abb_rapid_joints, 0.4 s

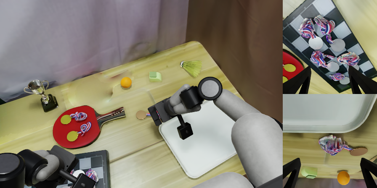R joints 11 50 -3 -139 -84 -66 -62, 376 -172 58, 40 5 -91, -12 99 0, 89. L joints -79 82 -100 -131 -27 -3 -58, 255 201 155, 0 1 -100, -64 77 0, 57. Camera 19 72 825, 50 -22 -84, -40 -92 0
T_ROB_R: MoveAbsJ [11.4,49.6,-2.6,-139.5,-84.0,-66.1,-61.9], vmax, fine, tool0;
T_ROB_R: g_MoveTo 89.3;
T_ROB_L: MoveAbsJ [-79.5,81.6,-100.3,-131.1,-27.3,-2.9,-58.1], vmax, fine, tool0;
T_ROB_L: g_MoveTo 56.7;

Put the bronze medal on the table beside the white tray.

T_ROB_R: MoveAbsJ [11.7,44.6,-6.0,-135.5,-88.3,-62.0,-64.6], vmax, fine, tool0;
T_ROB_R: g_MoveTo 52.2;
T_ROB_L: g_MoveTo 58.0;
